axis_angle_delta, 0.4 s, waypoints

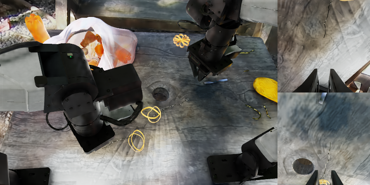R 244 -210 111, -1 0 -100, -87 -50 1, 15. L 77 85 112, -1 2 -100, -86 -50 -1, 15. Camera -76 8 566, 51 -7 -86, -8 -100 4

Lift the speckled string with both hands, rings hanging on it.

right position: 0.1 0.0 0.3; rotation: 0.54 -0.82 -0.19 0.5; gripper: 1.6
left position: 0.0 -0.1 0.3; rotation: -0.87 -0.49 -0.08 0.6; gripper: 1.6
